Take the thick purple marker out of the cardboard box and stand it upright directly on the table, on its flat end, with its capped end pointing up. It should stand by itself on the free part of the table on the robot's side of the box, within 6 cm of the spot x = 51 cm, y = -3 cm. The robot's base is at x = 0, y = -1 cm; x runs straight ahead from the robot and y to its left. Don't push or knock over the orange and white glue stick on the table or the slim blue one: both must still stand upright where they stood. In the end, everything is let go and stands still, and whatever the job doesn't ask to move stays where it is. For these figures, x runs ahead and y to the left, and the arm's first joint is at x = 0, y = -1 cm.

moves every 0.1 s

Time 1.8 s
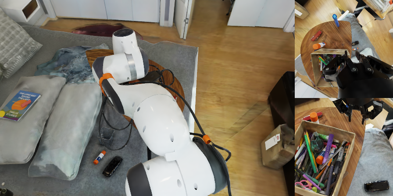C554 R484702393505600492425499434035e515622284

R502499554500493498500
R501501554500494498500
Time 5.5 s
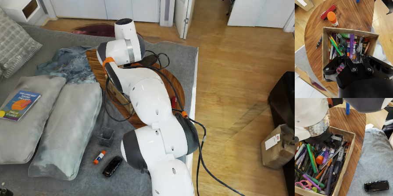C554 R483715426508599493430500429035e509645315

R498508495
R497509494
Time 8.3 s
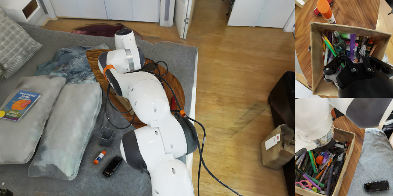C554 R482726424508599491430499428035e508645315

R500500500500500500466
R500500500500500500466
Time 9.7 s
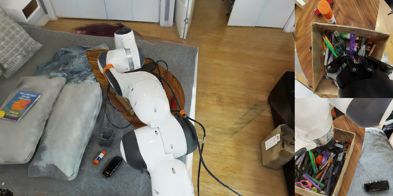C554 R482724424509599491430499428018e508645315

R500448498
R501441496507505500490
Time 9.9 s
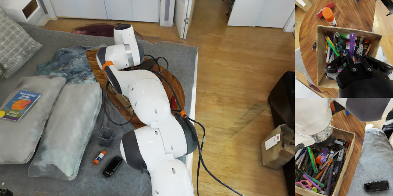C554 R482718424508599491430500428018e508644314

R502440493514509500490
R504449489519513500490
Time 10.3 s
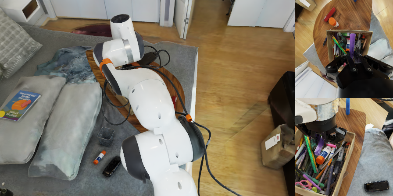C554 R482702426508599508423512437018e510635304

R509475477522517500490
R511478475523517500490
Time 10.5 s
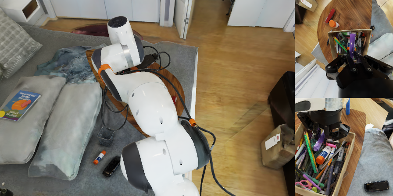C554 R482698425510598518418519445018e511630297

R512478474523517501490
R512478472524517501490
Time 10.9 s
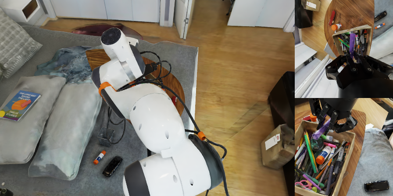C554 R485691421517591539412531465018e514622283

R513481470524517503490
R513482469524516503490
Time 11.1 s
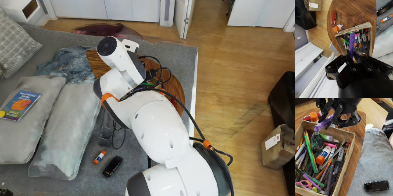C554 R486688419521585548409536477018e516620277

R513484469524516504490
R512486467523515504490
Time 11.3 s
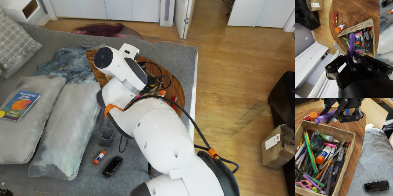C554 R488685416526579556408538489018e518618271

R511487466523515504490
R511489466523515504490
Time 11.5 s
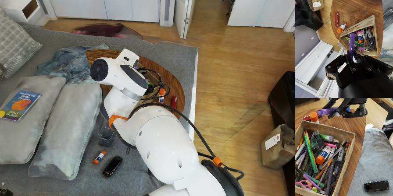C554 R490683413531572562408539501018e520617266

R512491466524515504490
R514494466524514504490
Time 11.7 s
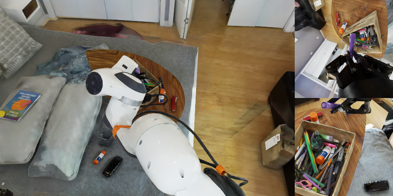C554 R491682410536564568408538512018e521616262

R516497466523514504490
R517500465523515503490
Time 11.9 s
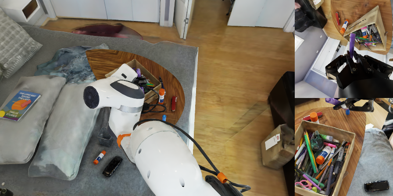C554 R492681406540556573409535523018e521616258

R518502465523516503490
R518505466523516502490
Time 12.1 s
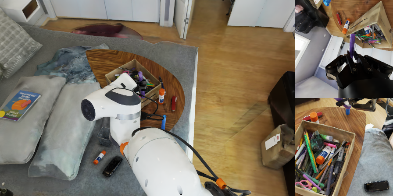C554 R494682403545547576411531534018e521616255

R518507467523516502490
R518510469523516502490
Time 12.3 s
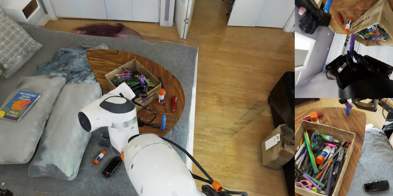C554 R496683399551538577414527544018e520616253

R517512471523516502490
R516515474523516501490
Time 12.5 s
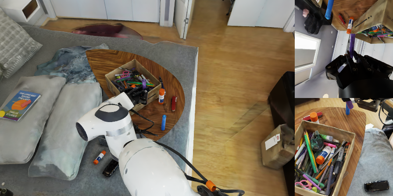C554 R498684395558529576418521554018e519616253

R514518477523515501490
R513526480523515501490
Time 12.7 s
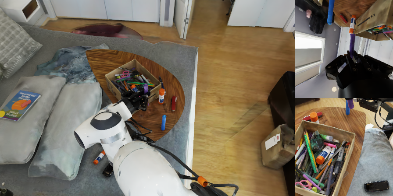C554 R500686391564520574423514562018e517616255

R513532481523515501490
R511541484517511501490
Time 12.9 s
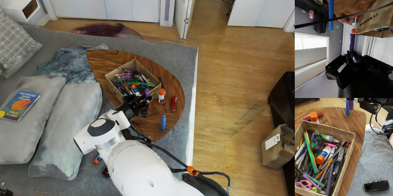C554 R502690388569512571428506569018e515617260

R509548488511507501490
R508548490506504501490
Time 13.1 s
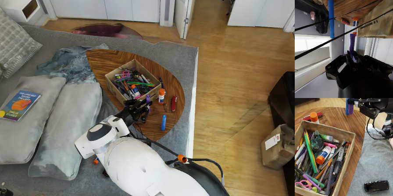C554 R502697387572508569430502572018e512618266

R508537491504503500490
R506531493502502500490
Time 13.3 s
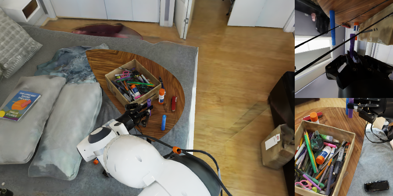C554 R503702387572508569431501572018e511618269

R504526494
R503523494
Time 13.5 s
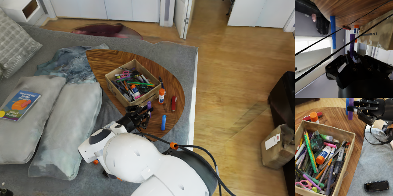C554 R504706386573507568432500573018e510619273

R503521495
R502518495
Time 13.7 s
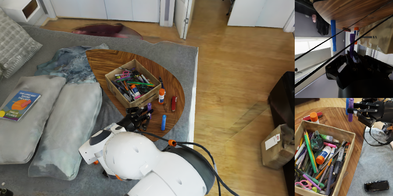C554 R504709386573508568432500573018e510620275

R502513495
R502511495
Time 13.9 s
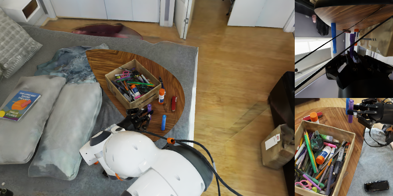C554 R504711386573507568432500573018e509620276

R502510495
R502510496
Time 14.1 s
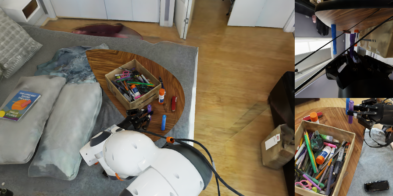C554 R504712386573507568432500573018e509621277

R502511496
R502511496
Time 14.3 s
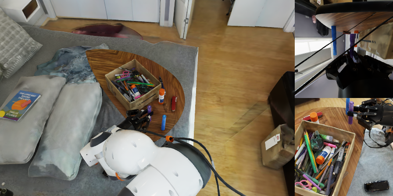C554 R504714386573507568432500573018e509621278

R502508496
R502506496
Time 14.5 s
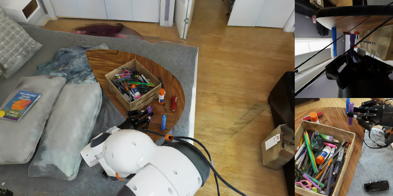C554 R504715386573507568432500573018e508621279

R502503496
R502502497
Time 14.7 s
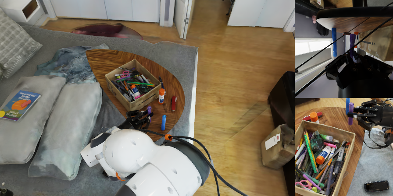C554 R504715386573507568432500573018e508622279

R502501497
R502501497
R502501496
R502501496
R502501496
R502502496
R502502496
R502502497
R502502497
R502502497
R502502497
R502502497
R502502497
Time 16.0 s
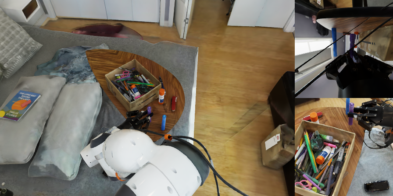C554 R504715386573507568432500573018e508622279

R502501497
R502501497
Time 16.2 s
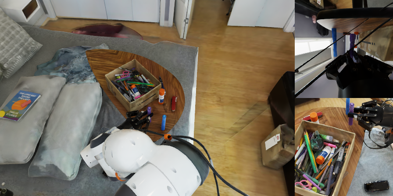C554 R504715385573507568432500573018e508622280

R502501498
R502500498
R503500498
R503500498
R502500498
R502500498
R502503498
R502506498
R502507498
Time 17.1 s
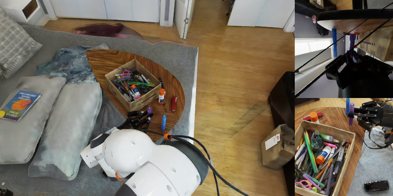C554 R504716385573507568432500573018e508622280

R502509499
R502509499
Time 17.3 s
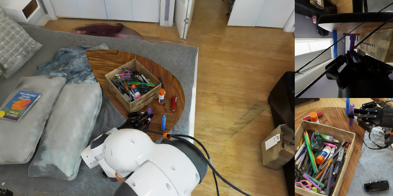C554 R504717385573507568432500573018e507622281

R502508500
R502507500
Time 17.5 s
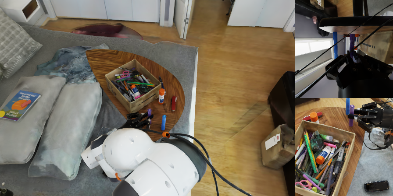C554 R504719385573507568432500573018e507623282

R501507501
R501506502
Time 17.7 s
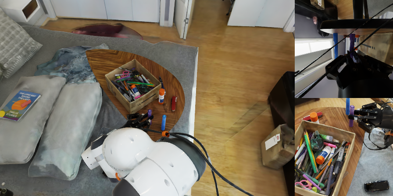C554 R504720384573507568432500573018e507623282

R500507502
R500507502
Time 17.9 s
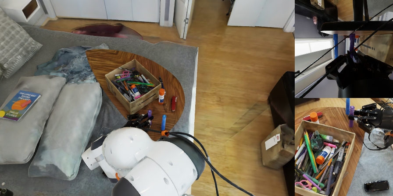C554 R504720384573507568432500573018e507623283

R500508503
R500510503
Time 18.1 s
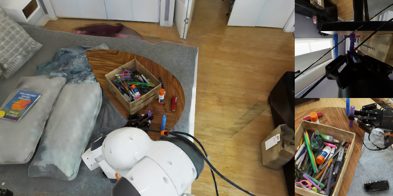C554 R504720384573506568432500573018e507623283

R501512503
R501515503
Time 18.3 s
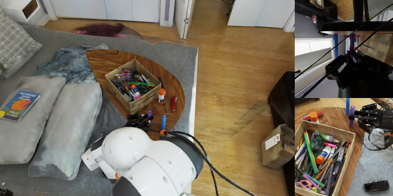C554 R504720384573505568432500573018e506624284

R500500500500500500490
hold
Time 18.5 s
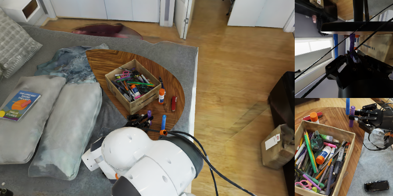C554 R504720384573505568432500573018e506624284

hold
hold
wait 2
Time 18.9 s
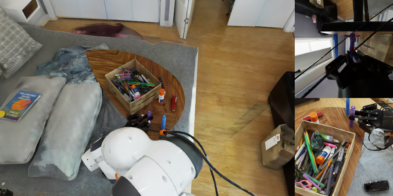C554 R504720384573505568432500573018e506624284

R501500500500500500519
R500500500500500500519
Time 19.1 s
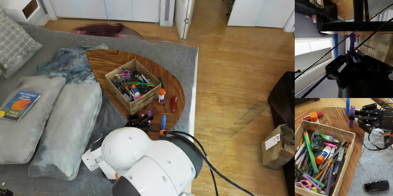C554 R504720384573505568432500573022e506624284

R500500500500500500519
R500500500500500500510
